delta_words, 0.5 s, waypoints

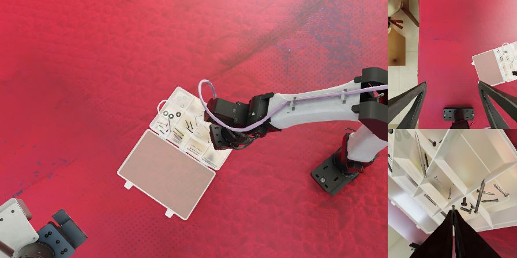R 65 888 221, -35 93 -8, 91 36 19, 2. L -273 625 -20, -26 90 35, 78 -2 63, 90. Camera 923, 0 96 29, 100 0 0

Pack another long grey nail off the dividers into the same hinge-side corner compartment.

R left 2 up 46 near 7 tipaway 2 ccw 6 tipright 2 close 2 L right 0
